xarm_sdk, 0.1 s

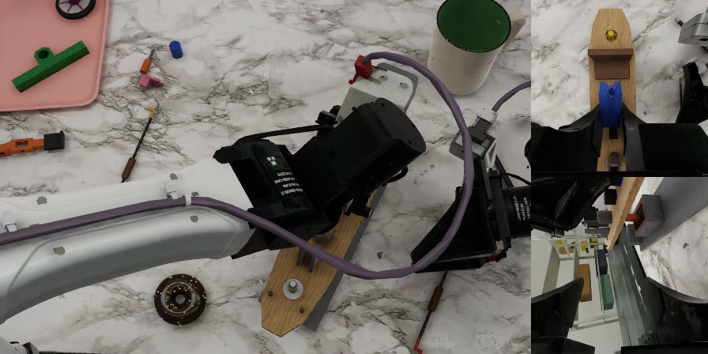R 173 -143 109, -7 98 -21, 14 -20 -97, 87. L 271 -65 122, 66 -34 -67, -44 -90 2, 19. Camera 1 -1 697, 41 6 -91, 4 -100 -5
right.set_servo_cartesian([172.9, -143.1, 108.6, -102.0, -6.9, 5.8])
right.set_gripper_position(850)
left.set_servo_cartesian([271.1, -65.4, 121.7, 178.5, -47.8, -24.8])
left.set_gripper_position(190)

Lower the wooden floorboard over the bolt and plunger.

right.set_servo_cartesian([173.0, -143.1, 108.6, -102.0, -6.9, 5.8])
left.set_servo_cartesian([268.8, -62.3, 123.5, 179.5, -46.4, -25.6])
left.set_gripper_position(45)
